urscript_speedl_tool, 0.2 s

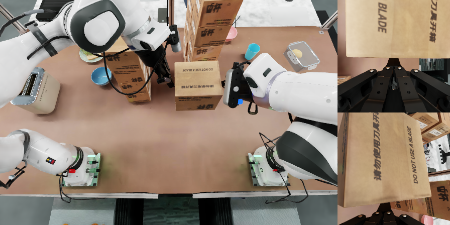R 173 504 298, -34 76 56, 3 -58 81, 0. L 2 511 302, 41 88 -24, 2 -27 -96, 0. Camera 1025, -1 93 36, 100 1 0

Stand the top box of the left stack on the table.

speedl(in_tool([-0.021, -0.038, 0.005, -0.01, -0.04, -0.01]), a=5) # right
rq_move(255) # right
speedl(in_tool([0.002, 0.015, 0.043, 0.01, 0.01, -0.02]), a=5) # left
rq_move(255) # left
